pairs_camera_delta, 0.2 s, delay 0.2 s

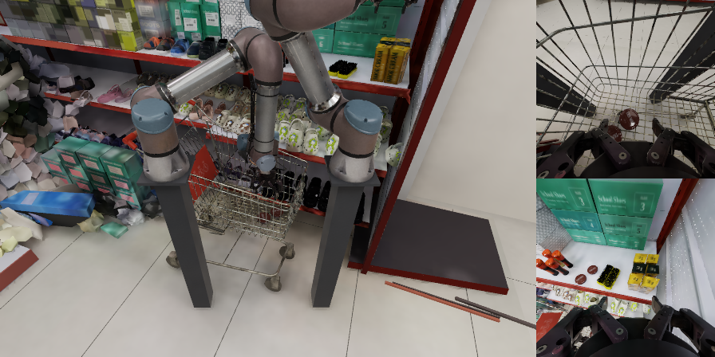R 432 -595 1036, 8 35 93, 99 12 -13, 87. L -14 98 1377, -9 97 23, -98 -13 15, 87. Camera 492, 1 -77 -64

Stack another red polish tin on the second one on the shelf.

R: rotation rx=+0.0 ry=+0.0 rz=+0.0 grip=+1 | L: position x=-1 y=+18 z=+10 rotation rx=-0.3 ry=+1.7 rz=+1.9 grip=+1
